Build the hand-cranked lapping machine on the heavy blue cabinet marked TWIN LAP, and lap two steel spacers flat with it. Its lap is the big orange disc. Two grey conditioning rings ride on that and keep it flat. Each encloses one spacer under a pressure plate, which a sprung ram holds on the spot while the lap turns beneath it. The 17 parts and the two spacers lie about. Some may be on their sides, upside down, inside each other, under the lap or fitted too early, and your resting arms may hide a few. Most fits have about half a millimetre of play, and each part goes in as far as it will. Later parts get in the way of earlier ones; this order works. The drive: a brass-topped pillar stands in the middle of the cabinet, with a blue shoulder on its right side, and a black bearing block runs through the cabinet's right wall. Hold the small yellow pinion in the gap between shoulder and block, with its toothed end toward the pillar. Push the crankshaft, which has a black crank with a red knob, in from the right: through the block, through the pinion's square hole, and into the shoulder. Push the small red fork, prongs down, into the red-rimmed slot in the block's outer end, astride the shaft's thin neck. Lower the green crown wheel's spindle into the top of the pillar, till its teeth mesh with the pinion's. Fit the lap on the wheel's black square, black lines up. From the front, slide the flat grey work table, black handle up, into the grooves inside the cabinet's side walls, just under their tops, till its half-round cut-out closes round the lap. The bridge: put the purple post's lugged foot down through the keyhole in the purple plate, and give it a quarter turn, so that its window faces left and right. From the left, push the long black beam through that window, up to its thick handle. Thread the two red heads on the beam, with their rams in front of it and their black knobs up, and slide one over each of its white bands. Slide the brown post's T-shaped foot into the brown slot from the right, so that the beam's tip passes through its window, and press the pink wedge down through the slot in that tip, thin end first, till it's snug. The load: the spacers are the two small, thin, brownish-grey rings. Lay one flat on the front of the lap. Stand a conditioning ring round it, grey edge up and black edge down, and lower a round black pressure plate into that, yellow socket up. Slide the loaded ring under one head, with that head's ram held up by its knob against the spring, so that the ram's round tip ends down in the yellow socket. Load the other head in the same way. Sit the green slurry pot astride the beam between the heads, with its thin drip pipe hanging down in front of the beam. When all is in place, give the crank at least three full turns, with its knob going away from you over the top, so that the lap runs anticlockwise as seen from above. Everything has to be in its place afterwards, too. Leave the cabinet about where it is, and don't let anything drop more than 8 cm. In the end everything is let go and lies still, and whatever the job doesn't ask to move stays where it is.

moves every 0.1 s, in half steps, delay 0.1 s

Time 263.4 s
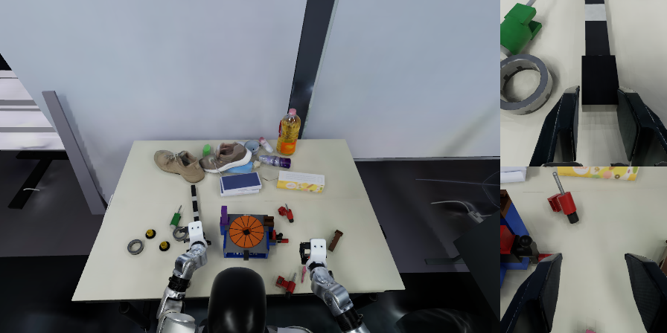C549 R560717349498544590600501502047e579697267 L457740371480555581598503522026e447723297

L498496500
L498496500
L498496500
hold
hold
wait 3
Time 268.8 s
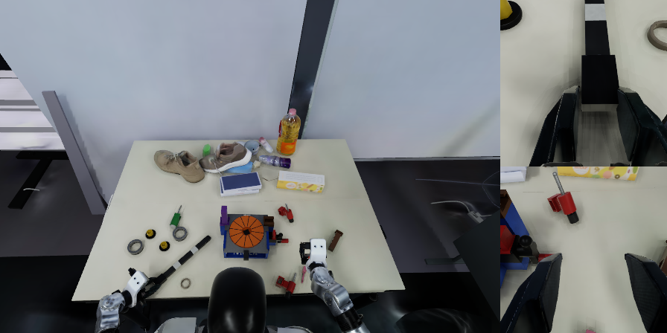C549 R560717349498544590600501502047e579697267 L428745324557555561573500432026e423703259

L487506489496496500490
L487506489496496500490
L487506489494494500490
L487506489496494502490
L487506491496494502520
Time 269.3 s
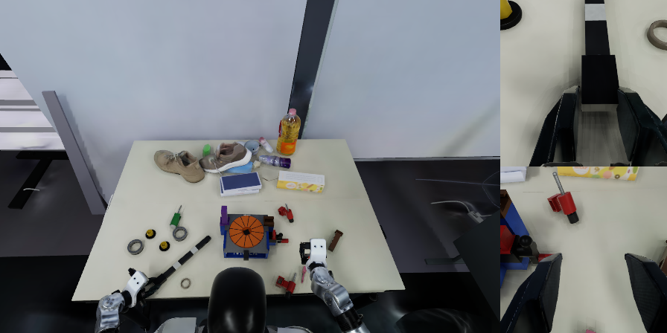C549 R560717349498544590600501502047e579697267 L428745324557555561573500432026e423703259

L487506491496496502520
L487506489496496500517
L485506489494496500500
L485508489494496500500
L485508489494494502500
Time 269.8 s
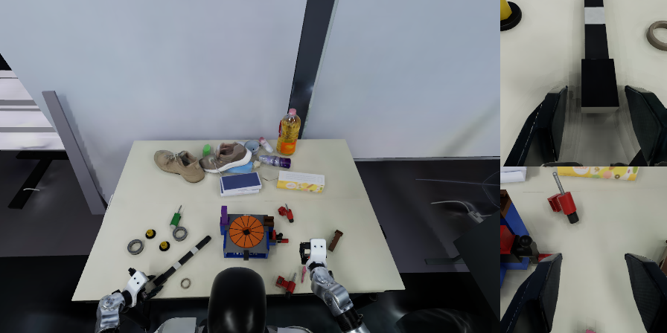C549 R560717349498544590600501502047e579697267 L428744324557555561573500432045e423703259

L485508489496494502500
L487506489496494502500
L487506489496496500500
L487506489496496500500
L487508489494496500500
